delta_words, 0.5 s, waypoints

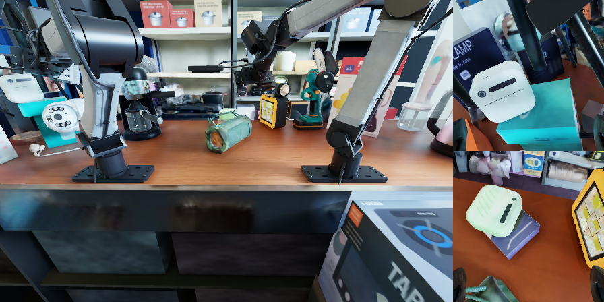R 94 93 739, -14 66 74, 98 -2 20, 98. L -576 17 621, -80 21 56, 60 31 74, 97. Camera 279, 0 43 90, 100 1 0

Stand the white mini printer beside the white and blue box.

R left 1 up 1 away 1 tipaway 0 open 1 L left 46 down 31 near 12 tipaway 17 ccw 12 tipright 8 open 1
